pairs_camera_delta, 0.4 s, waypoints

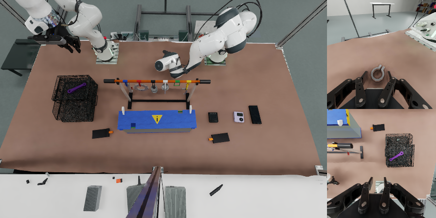R -503 -333 751, 0 31 95, -100 -2 0, 40. L 76 -438 1234, 32 -38 87, 89 43 -14, 68. Camera 1050, 0 -31 -95

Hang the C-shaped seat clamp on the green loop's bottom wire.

R: position x=+0 y=+0 z=+0 grip=+1 | L: position x=+0 y=-1 z=+2 rotation rx=+0.0 ry=-0.1 rz=+0.0 grip=-4
